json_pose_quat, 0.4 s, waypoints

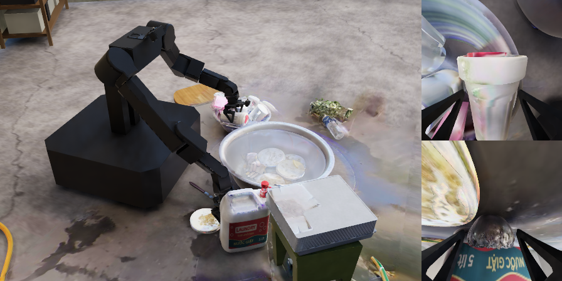R 518 -235 28, 38 -34 -86, 61 79 -4, 94. L 316 465 122, 22 -12 -97, -13 -99 9, 99. Camera 871 -1465 1331, -28 78 -56, 94 34 0
{"right": {"position": [0.518, -0.235, 0.028], "rotation": [0.244, 0.305, 0.914, -0.104], "gripper": 0.094}, "left": {"position": [0.316, 0.465, 0.122], "rotation": [0.051, 0.990, -0.061, 0.115], "gripper": 0.099}}

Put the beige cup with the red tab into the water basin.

{"right": {"position": [0.518, -0.237, 0.029], "rotation": [0.247, 0.306, 0.914, -0.101], "gripper": 0.039}, "left": {"position": [0.315, 0.464, 0.121], "rotation": [0.052, 0.990, -0.061, 0.115], "gripper": 0.045}}
